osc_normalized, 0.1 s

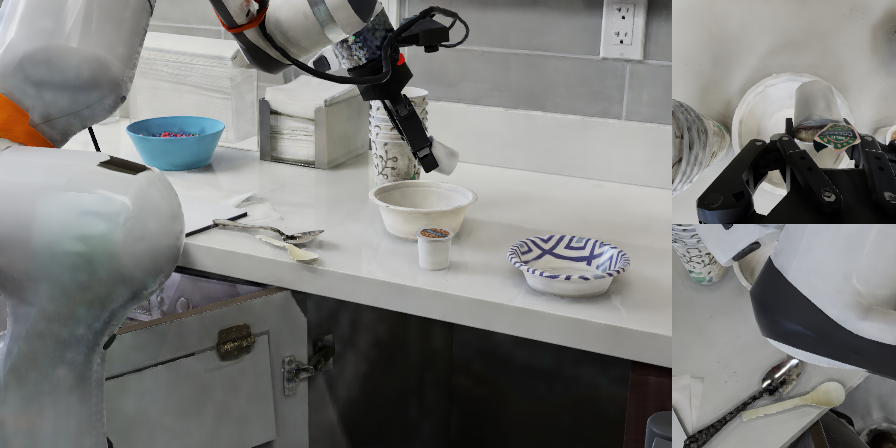R 790 37 112, 28 -38 -88, -80 -60 1, 47. Camera -520 -567 491, 82 47 -31, 50 -87 0

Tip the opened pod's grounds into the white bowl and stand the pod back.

[-0.043, 0.057, 0.014, 0.130, 0.069, -0.139, 0.83]
